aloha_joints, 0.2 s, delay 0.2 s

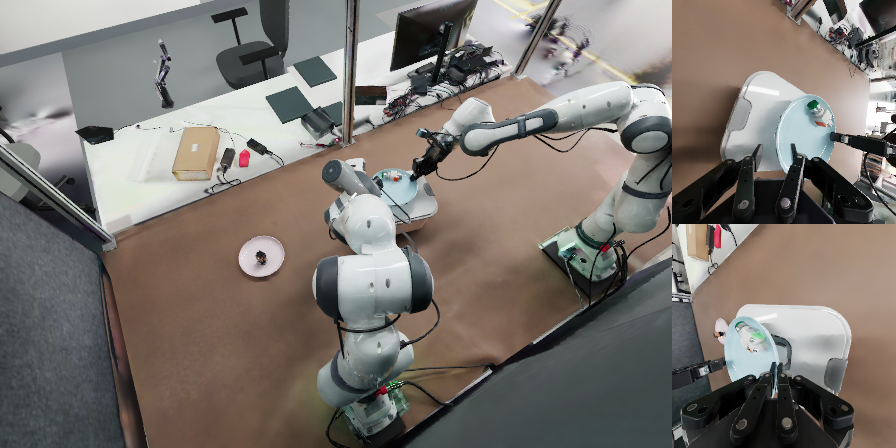R joints 33 17 9 -110 35 147 23, 495 -14 235, 4 53 -84, -14 -83 -53, 4. L joints 0 3 -28 -129 -48 145 0, 491 171 239, 8 -55 -83, 11 -82 56, 46. Camera -68 648 1243, 45 -25 -86, -49 -87 0
[-0.005, 0.055, -0.496, -2.253, -0.834, 2.526, 0.002, 0.54, 0.581, 0.304, 0.149, -1.921, 0.614, 2.566, 0.397, 0.05]

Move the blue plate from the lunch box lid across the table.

[0.011, 0.005, -0.484, -2.263, -0.825, 2.475, -0.005, 0.55, 0.577, 0.297, 0.151, -1.921, 0.622, 2.560, 0.386, 0.00]
